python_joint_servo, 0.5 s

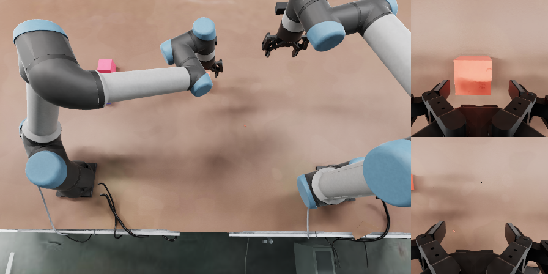R joints -163 -92 101 -99 -90 16, 411 -265 287, 0 0 -100, 2 -100 0, 85. L joints -241 -56 86 -120 -90 -62, 450 4 87, 1 0 -100, 2 -100 0, 85. Camera -158 -18 1060, 32 2 -95, 2 -100 -1
right.servo_j([-2.846, -1.612, 1.768, -1.727, -1.572, 0.275])
right.gripper.move(0.085)
left.servo_j([-4.203, -0.979, 1.505, -2.102, -1.568, -1.079])
left.gripper.move(0.085)

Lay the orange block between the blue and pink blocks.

left.servo_j([-4.189, -0.983, 1.517, -2.106, -1.568, -1.066])
